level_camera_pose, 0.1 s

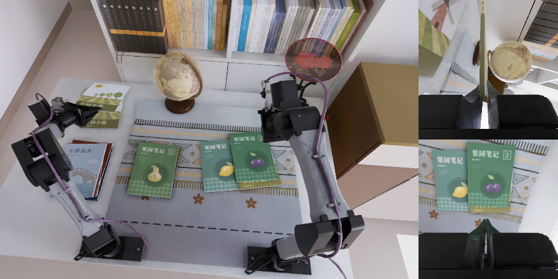R 197 699 418, -7 86 51, 99 0 14, 0. L -434 846 625, 51 31 80, 9 -95 30, 4. Camera 966, 2 87 50, 100 -2 0
R549675354493586551599500514000 L391712406551531580509405530004

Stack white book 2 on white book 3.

L389715407553529580503405532000
